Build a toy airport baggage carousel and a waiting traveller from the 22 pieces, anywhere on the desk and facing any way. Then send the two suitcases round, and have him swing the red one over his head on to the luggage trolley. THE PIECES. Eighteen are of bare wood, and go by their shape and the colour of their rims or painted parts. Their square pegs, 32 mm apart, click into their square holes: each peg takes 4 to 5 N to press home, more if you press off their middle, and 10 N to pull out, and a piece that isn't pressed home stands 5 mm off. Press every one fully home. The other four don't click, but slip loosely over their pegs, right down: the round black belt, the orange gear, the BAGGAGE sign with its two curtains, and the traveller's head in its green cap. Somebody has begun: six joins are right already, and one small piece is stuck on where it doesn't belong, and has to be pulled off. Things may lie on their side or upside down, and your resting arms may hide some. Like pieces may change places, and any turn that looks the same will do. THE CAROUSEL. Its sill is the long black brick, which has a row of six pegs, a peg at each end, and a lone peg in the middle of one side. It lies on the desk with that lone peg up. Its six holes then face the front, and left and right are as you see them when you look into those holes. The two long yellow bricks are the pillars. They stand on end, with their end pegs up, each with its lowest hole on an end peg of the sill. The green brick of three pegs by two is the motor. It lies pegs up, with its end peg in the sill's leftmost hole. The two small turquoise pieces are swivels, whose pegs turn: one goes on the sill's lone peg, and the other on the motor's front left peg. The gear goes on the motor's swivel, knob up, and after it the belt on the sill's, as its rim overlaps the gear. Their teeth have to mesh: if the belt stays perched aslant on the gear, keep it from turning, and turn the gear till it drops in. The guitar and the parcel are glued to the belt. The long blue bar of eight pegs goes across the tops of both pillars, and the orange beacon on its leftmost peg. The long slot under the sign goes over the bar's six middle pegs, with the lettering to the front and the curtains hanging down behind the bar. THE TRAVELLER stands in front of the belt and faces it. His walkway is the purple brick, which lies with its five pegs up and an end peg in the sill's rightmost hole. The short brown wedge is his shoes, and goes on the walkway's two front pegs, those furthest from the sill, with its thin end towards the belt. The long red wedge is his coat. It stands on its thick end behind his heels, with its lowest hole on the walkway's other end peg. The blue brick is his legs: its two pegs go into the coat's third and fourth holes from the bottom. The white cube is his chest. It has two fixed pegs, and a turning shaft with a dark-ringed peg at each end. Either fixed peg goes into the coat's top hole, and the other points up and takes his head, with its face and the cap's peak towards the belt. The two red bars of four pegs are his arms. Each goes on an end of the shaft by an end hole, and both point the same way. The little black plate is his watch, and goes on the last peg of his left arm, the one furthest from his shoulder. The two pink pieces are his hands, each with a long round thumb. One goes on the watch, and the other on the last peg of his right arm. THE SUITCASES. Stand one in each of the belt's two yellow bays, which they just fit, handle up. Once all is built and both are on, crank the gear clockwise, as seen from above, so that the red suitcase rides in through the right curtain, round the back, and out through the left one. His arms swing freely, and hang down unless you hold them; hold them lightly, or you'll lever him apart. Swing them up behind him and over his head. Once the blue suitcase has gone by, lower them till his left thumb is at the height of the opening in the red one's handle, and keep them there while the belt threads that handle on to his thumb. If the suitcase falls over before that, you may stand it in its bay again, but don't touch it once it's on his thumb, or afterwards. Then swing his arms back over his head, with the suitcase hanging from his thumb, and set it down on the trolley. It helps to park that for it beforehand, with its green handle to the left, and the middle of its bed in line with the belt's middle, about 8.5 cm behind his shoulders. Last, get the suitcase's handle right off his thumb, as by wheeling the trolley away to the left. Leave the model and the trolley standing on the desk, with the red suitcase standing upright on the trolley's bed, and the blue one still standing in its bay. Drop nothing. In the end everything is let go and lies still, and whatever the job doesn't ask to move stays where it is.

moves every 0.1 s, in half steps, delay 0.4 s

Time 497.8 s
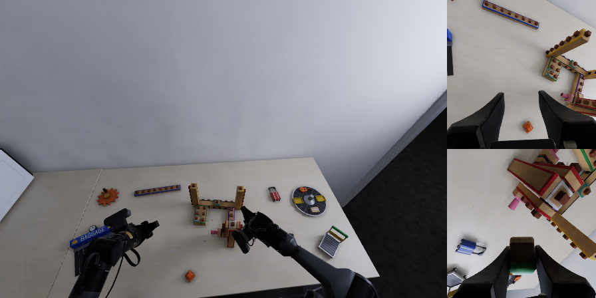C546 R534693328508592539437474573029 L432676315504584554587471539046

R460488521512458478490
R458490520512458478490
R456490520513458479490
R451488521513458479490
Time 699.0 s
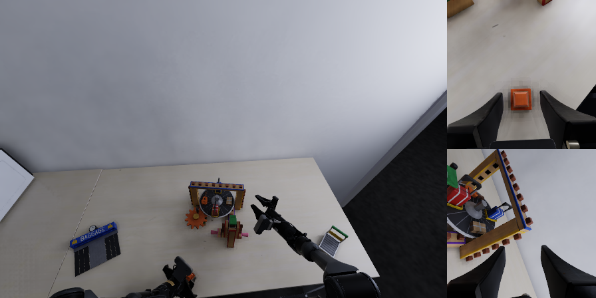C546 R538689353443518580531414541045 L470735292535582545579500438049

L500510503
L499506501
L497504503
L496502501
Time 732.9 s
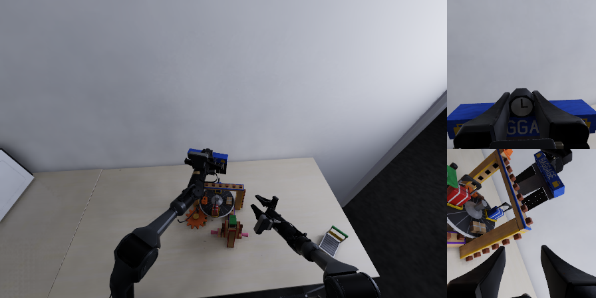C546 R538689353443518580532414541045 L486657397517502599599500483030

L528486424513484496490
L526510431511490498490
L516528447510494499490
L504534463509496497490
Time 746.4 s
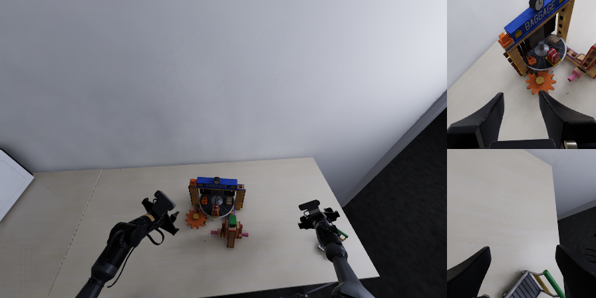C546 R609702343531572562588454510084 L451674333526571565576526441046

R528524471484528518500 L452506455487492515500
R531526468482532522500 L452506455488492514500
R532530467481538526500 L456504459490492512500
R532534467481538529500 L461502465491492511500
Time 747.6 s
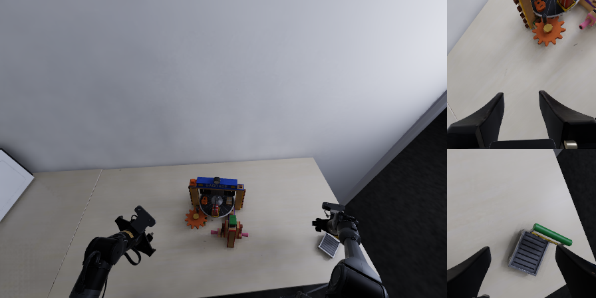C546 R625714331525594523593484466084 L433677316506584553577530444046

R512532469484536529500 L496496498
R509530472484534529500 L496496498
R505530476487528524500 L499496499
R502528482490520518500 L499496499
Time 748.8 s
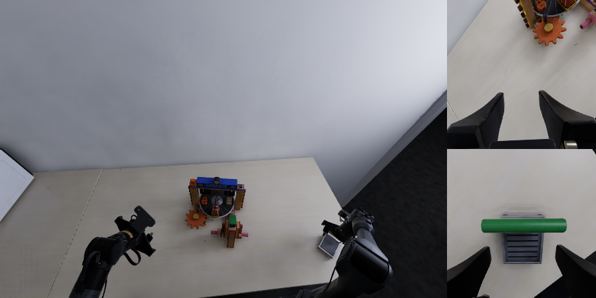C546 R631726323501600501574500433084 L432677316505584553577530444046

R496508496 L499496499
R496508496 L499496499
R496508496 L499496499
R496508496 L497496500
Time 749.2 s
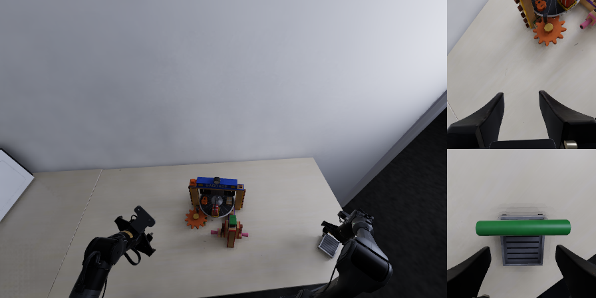C546 R631727323500600500574500433084 L432677316505584553577530444046

R496508496 L497496500
R497508494 L497496500
R499504496 L499496499
hold
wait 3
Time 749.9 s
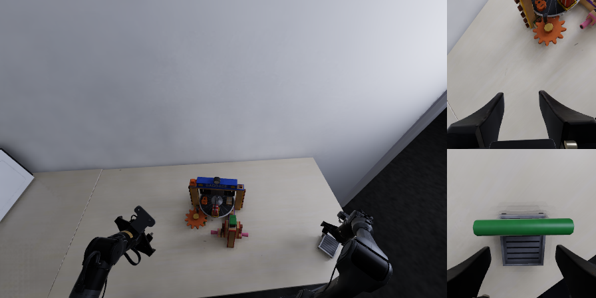C546 R631728322499600500574501432084 L432677316505585553577530444046

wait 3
R497516500497498500500
R496528498
R494534497497500500500
R494522500
R496518501497498500500
R497516500
R497518500
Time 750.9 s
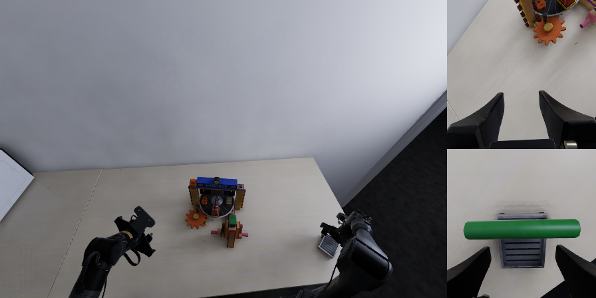C546 R630732322498600499573501432084 L432677316505585553577531444046

R497518500496498498500
R497514500
R497512500
R497512500
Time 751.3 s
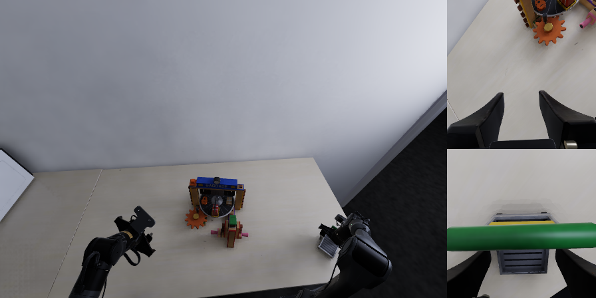C546 R630734321497600498573501431084 L432676316505584553577531444046

R499510501
R500506500
hold
hold
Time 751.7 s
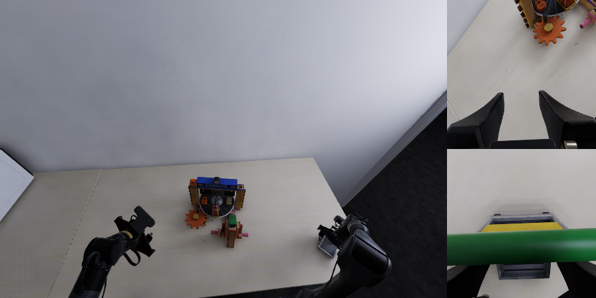C546 R629737321497600497572500430084 L432676316505584553577531444046

hold
hold
hold
hold
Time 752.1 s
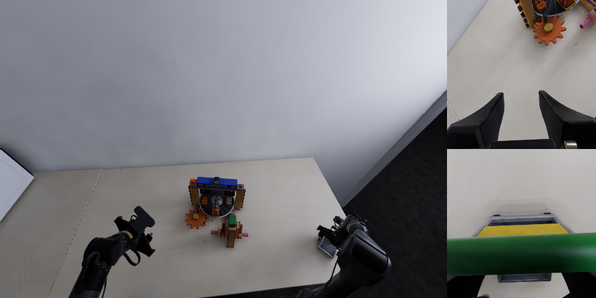C546 R629737321497600497572500430084 L432676316505584553577531444046

hold
hold
hold
hold
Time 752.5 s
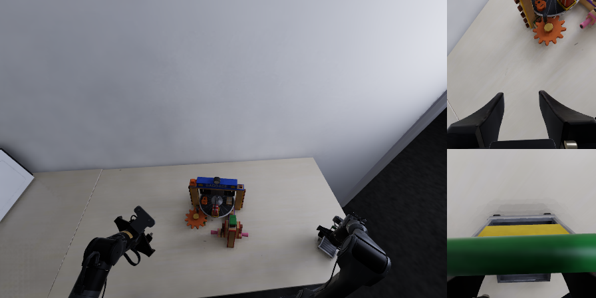C546 R629737321498600496573499432084 L432676316505584553577531444046

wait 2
R500500500499500501473
R500500500500500500473
R500500500500500500485
R500500500500500500488
R500500500500500500487
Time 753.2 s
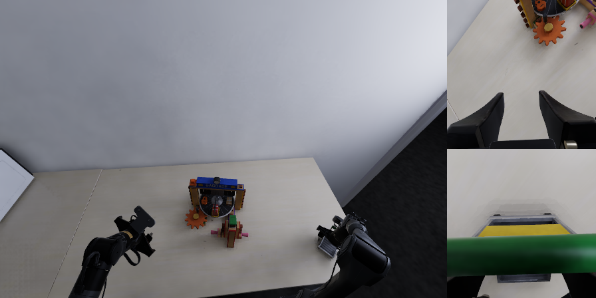C546 R629738321498600496573499432072 L432676316505584553577531444046

R500500500500500500487
R499484501
R499468501
R490444493
R483418488
R466402469503498500490
R446396452501496501490
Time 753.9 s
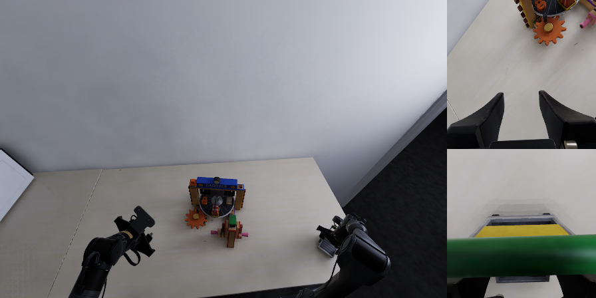C546 R629737321498600496573499432070 L432676316505584553577531444046

R430404467504484499490
R421412492506472497490
R427426525509462495490
R436436543511458495490
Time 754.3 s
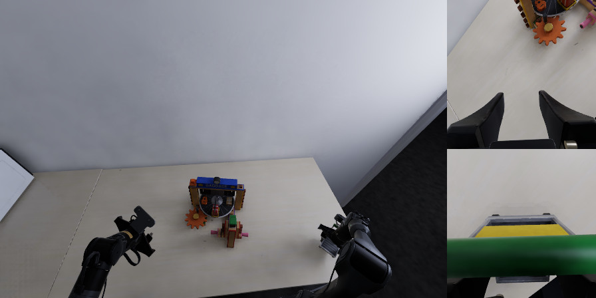C546 R625725317499600497574498432070 L432676316505584553577531444046

R456454538510470496490
R459454544510470496490
R453452550513468496490
R461456543511472498490
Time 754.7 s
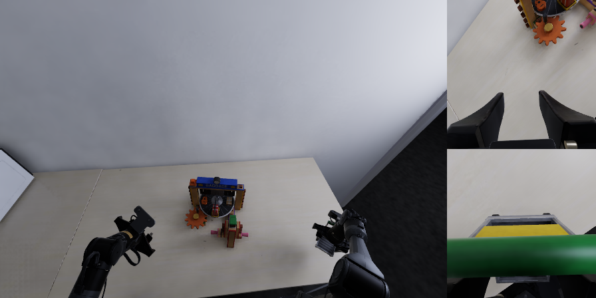C546 R613714318502600499585498447070 L432676316505584553577531444046

R455454545513470496490
R448452549513468496490
R452456542511472498490
R449454542514470498490
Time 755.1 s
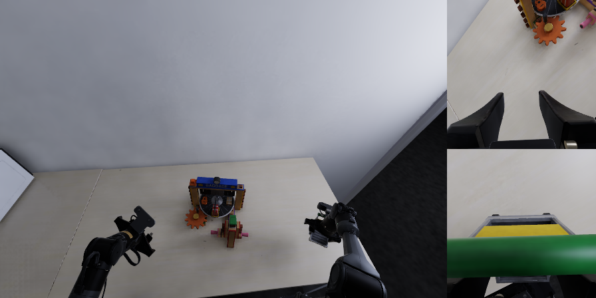C546 R607709326504600504593498462070 L432676316505584553577531444046

R442452544514466498490
R446456539513470499490
R441454539513470499490
R435452539513468499490
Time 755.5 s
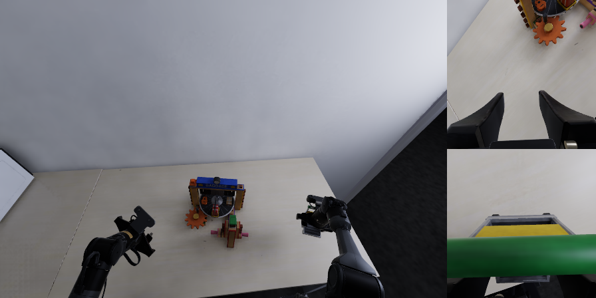C546 R600705332505599509597497477070 L432676316505584553577531444046

R442456535513472499490
R435456533513470499490
R430456533514468500490
R435458531511470500490
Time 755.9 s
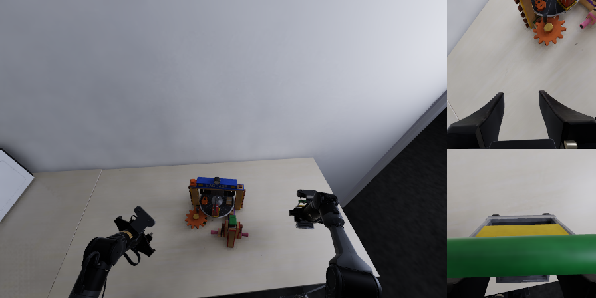C546 R591700339505599515600496495070 L432676316505584553577531444046

R431458529511470500490
R424456527513468502490
R429460523513470502490
R423460520513470502490
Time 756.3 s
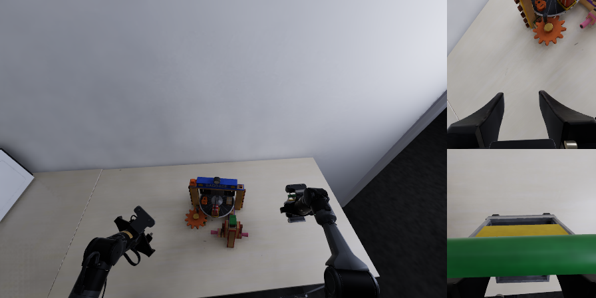C546 R580696344503598521599494512070 L432676316505584553577531444046

R419458519513468502490
R423460518511470503490
R422458513511468503490
R418458509511468503490
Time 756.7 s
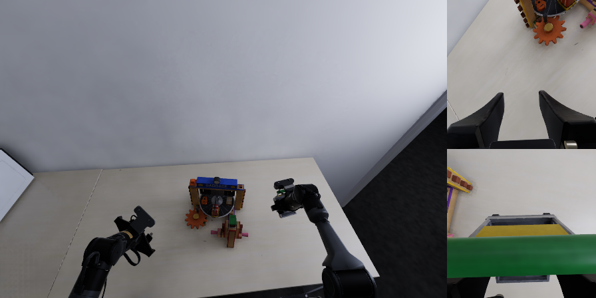C546 R569691348500596527596493528070 L432676316505584553577531444046

R419460505510470502490
R415460500511468503490
R414460499511468503490
R417462496511468503490
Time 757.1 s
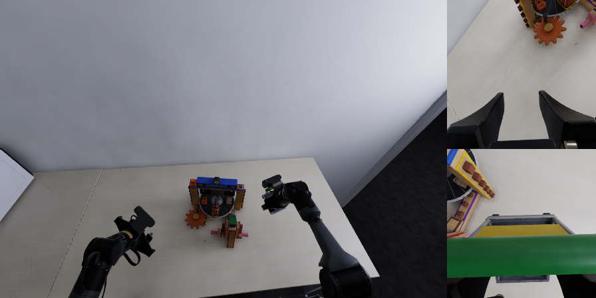C546 R557687350495595531590491544070 L432676316505584553577531444046

R414462493511468503490
R413462489510468505490
R413462486510470505490
R413464480510470505490
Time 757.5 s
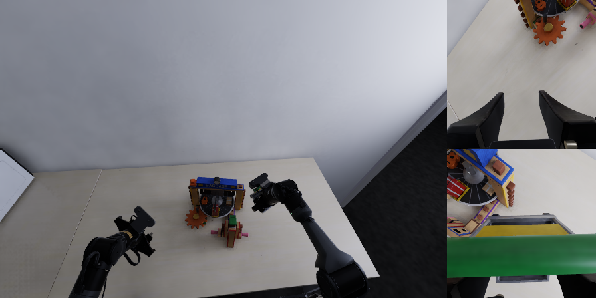C546 R543683350489593534581488558070 L432676316505584553577531444046

R413464475510468505490
R414464473510468505490
R415468471510468505490
R415470468508468506490
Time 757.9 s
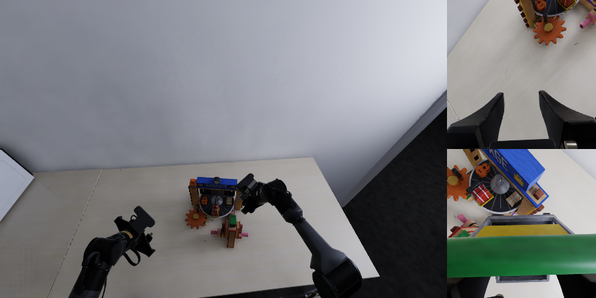C546 R530680348483592536570486570070 L432676316505584553577531444046

R413472466507468504490
R440476477505478506490
R441480473505478506490
R436482464504474504490
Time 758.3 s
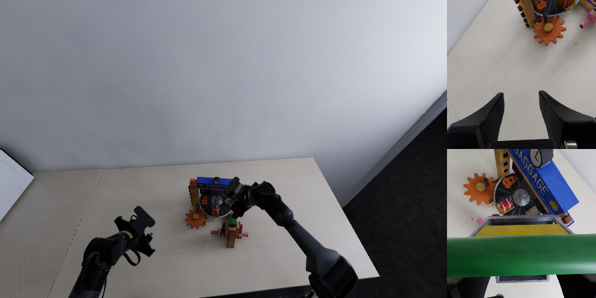C546 R516678344477591535556483581070 L432676316505584553577531444046

R422482458507470504490
R440480469505478506490
R442488467504478504490
R439492464504476504490
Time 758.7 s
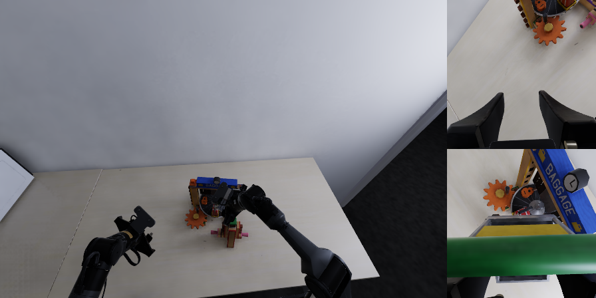C546 R506678339473590533545482587070 L432676316505584553577531444046

R429498457503472503490
R444492467504480504490
R449504469503482503490
R450518467500482500490
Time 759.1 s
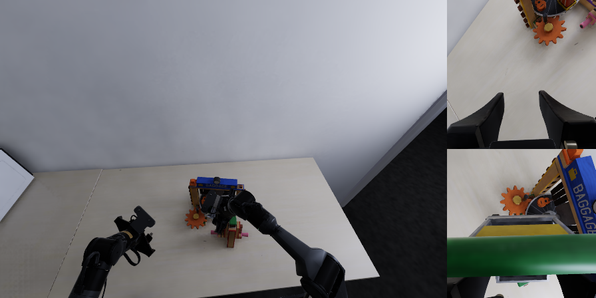C546 R497679333470591529533481593070 L432676316505584553577531444046

R446532463499478499490
R459550468495482494490
R472560474492486491490
R482568478490490490490
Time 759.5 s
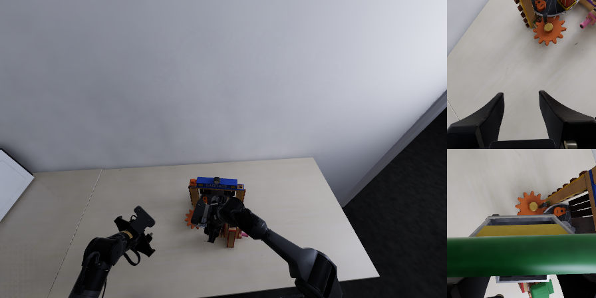C546 R489683326470592525521481596070 L432676316505584553577531444046

R492570483490494490490
R499570484490496490490
R503570486489498488490
R500544492495498494490
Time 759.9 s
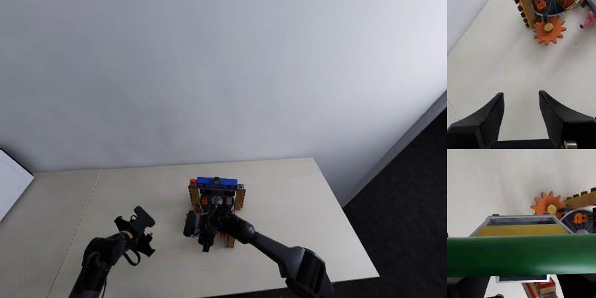C546 R485695321476595517511485598070 L432676316505584553577531444046

R502544490493498493490
R505550487493498493490
R510562485490498490490
R506544489493498493490
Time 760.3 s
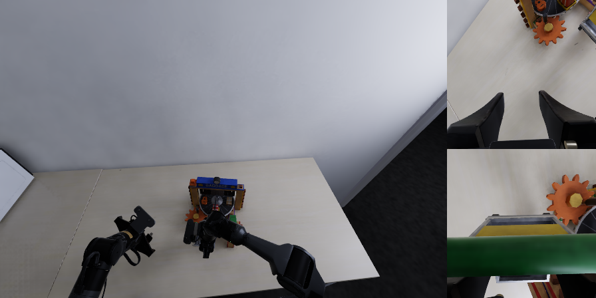C546 R487709318485598511509490599070 L432676316505584553577531444046

R509544486493498493490
R509544486493498493490
R512550483493498493490
R506534489495498494490
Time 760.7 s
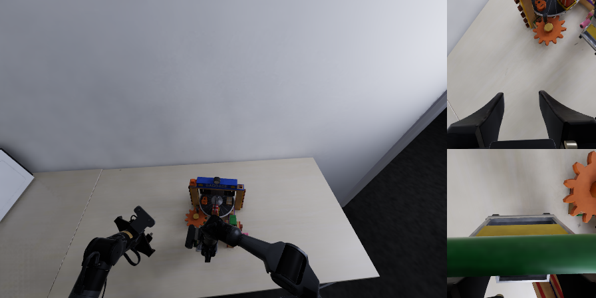C546 R489720316493600506508495600070 L432676316505584553577531444046

R502526493
R499522496497500500490
R499522496
R499520496
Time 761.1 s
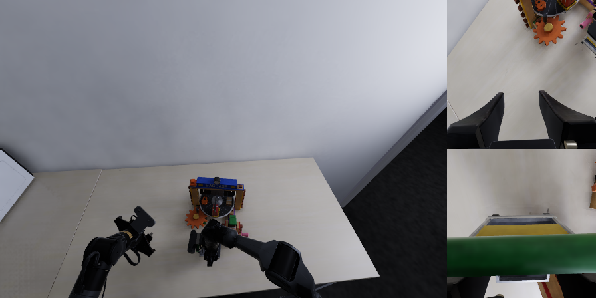C546 R492728314500600502507498600070 L432676316505584553577531444046

R497512497499498501490
R494508497
R493508498
R493510498
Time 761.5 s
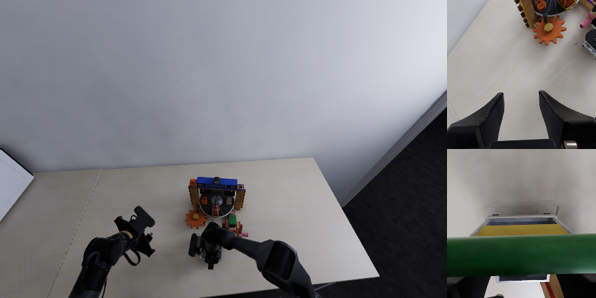C546 R494733313501600501507499600070 L432676316505584553577531444046

R493510501
R493506501
R492500500
R493494498
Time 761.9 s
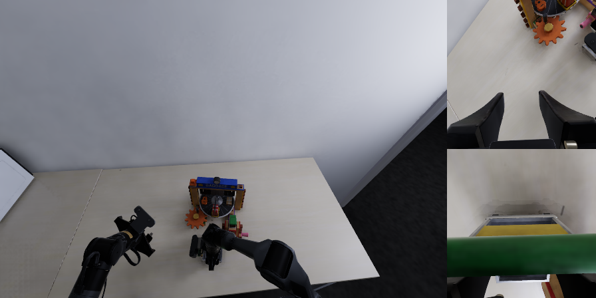C546 R494736313502600500507499600070 L432676316505584553577531444046

R493494498
R494494500
R494494500
R494494500
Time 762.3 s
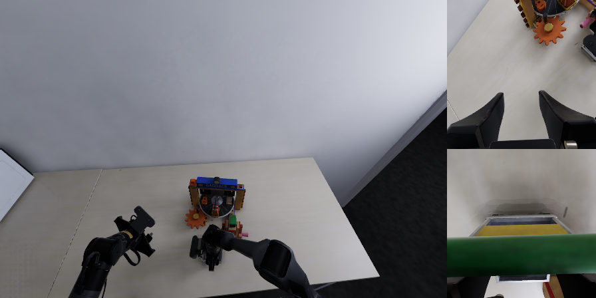C546 R494738313502600500507499600070 L432676316505584553577531444046

R493494498
R493494498
R493494498
R494494500
R494494500
R494494500
R494494500
R494494500
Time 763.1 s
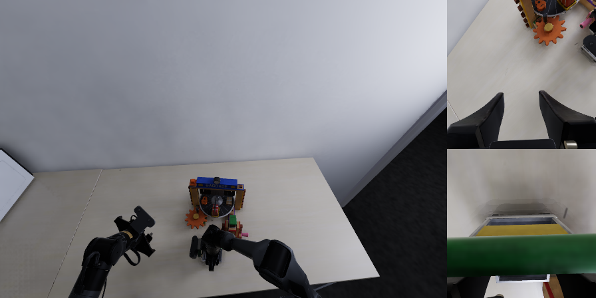C546 R494738313502600501506499600070 L432676316505584553577531444046

R494494500
R494494500
R496494498
R496496498
R497496500
R497496500
R500496500
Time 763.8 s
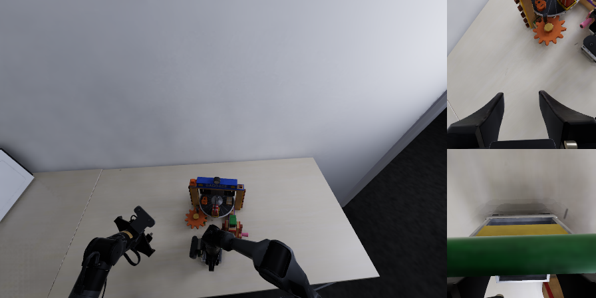C546 R493737313501600501505499600070 L432676316505584553577531444046

R499496499
R500496500
R500496500
R500496500
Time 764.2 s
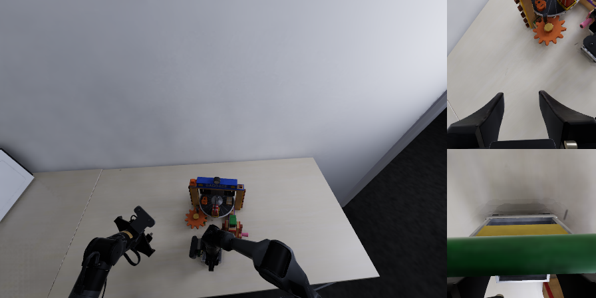C546 R493737313501600500506499600070 L432676316505584553577531444046

R500496500500502500518
R499496499499502501518
R500496500500502500512
hold
R500496503
R500496503
R501482504 L511506509499506499490
